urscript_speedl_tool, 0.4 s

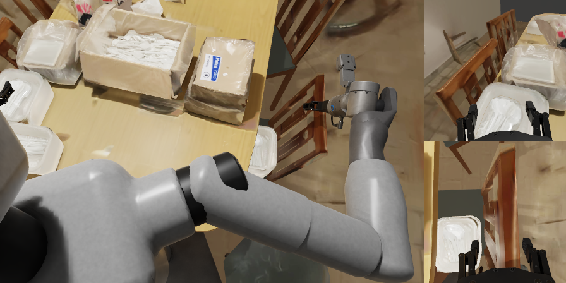R 369 735 419, 5 90 43, 99 1 -12, 65. L -614 704 448, -22 28 94, 97 0 22, 72. Camera 858, 4 92 38, 100 -5 0

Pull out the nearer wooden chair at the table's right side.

speedl(in_tool([-0.025, -0.003, 0.053, 0.02, 0.00, 0.01]), a=5) # right
rq_move(182) # right
speedl(in_tool([0.000, 0.000, 0.000, 0.00, 0.00, 0.00]), a=5) # left
rq_move(0) # left
